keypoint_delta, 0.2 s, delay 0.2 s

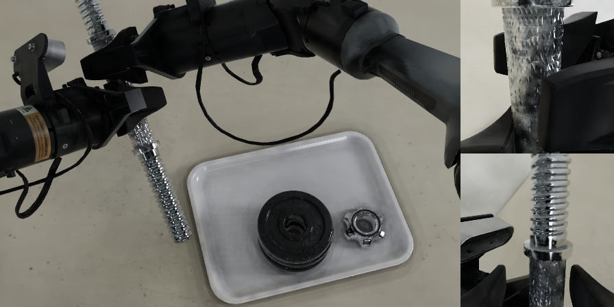R -131 499 389, -91 41 4, 33 67 67, 50. L -95 542 369, 70 43 57, 65 -72 -24, 21. Camera 707, 0 87 49, 100 0 0

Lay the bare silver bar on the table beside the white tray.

R501503503513528530488474476 L500500500486513505513484495
